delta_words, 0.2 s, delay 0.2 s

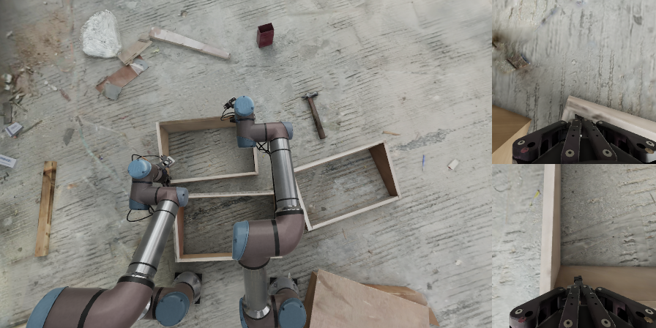R -24 1013 416, -5 98 21, -99 -2 -12, 0. L -413 1078 122, 1 100 0, -37 1 93, 0. Camera 1120, 0 98 18, 100 0 0

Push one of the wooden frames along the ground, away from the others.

R left 38 up 2 away 8 tipaway 2 ccw 2 tipleft 1 close 1 L left 28 up 1 near 7 ccw 3 close 1
